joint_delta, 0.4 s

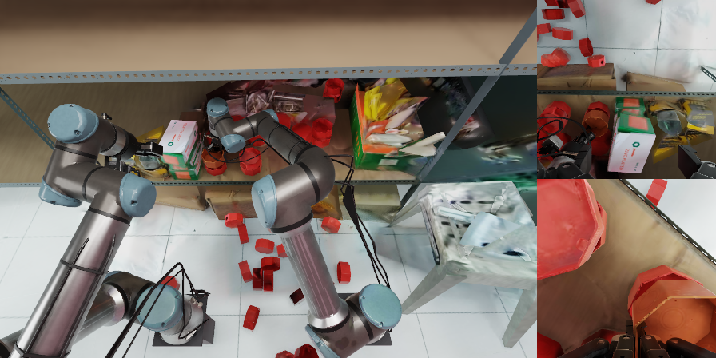R joints 118 -43 62 -122 -88 -9, 672 216 449, 18 13 -98, -62 79 0, 5. L joints 72 -126 112 -103 -81 -16, 380 365 780, 48 1 -88, -1 100 1, 87. Camera -160 -20 1424, 57 2 -82, 0 -100 -3

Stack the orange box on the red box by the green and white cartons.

R500503506492500500495 L500500500500500500501
